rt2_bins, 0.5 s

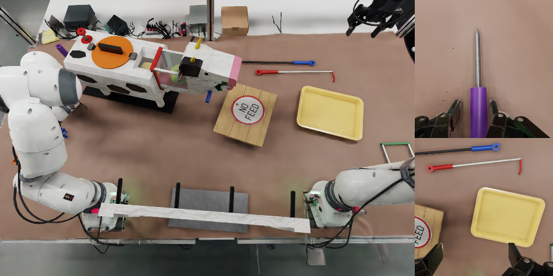R 533 -544 446, -8 5 -100, -7 -100 -4, 84. L 488 827 17, 17 33 -93, 90 -44 0, 41. Camera -85 10 1040, 35 2 -94, 0 -100 -2

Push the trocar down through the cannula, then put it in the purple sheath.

0 128 128 128 128 128 128 0 128 128 128 128 128 128 253
